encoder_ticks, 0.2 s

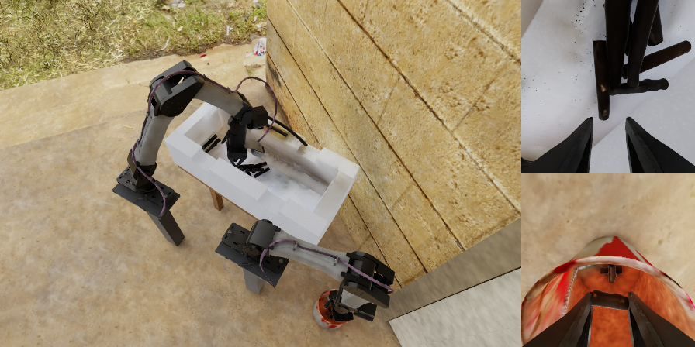R joints -82 177 79 14 -4 -27, 55 -541 116, 8 -10 -99, -82 -57 -1, 32. L joints -31 123 74 -54 10 24, 256 21 434, -28 -4 -96, -78 -58 24, 30. Camera -252 -374 1401, 45 26 -85, 50 -87 0
1111,4059,2944,2210,2007,1739,32,1695,3447,2888,1439,2160,2320,30

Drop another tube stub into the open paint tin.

1111,4086,2968,2211,2009,1740,30,1696,3459,2864,1480,2159,2319,30
